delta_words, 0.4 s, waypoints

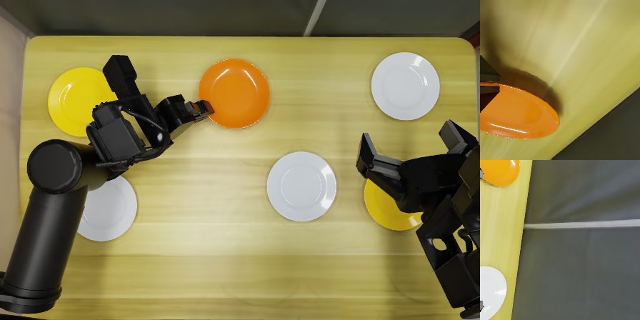R 229 466 69, -12 55 83, 99 -1 15, 107. L -66 671 129, 56 76 32, 66 -65 39, 5. Camera 703, 1 100 4, 100 -1 0

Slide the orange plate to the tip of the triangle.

R left 2 down 2 near 6 tipnear 1 ccw 1 tipleft 2 close 40 L left 2 up 1 near 6 tipaway 0 close 5
